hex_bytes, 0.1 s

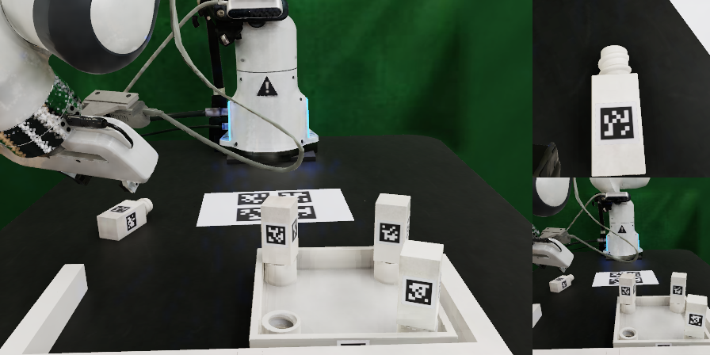R -202 199 617, 30 75 59, 89 0 -45, 61. Camera 283, -1 31 95, 100 3 0

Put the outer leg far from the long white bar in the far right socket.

7F87E881381180C7D03FB
